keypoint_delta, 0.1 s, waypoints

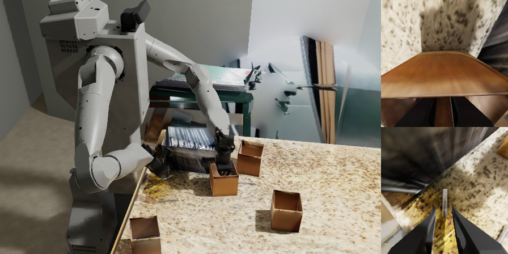R -125 1286 1477, 38 86 33, 65 0 -76, 33. L 152 1249 1423, 0 100 0, -7 0 100, 23. Camera 1321, 0 56 83, 100 0 0

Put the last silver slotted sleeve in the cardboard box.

R501511500497499502503499495 L500501500499499503499499494
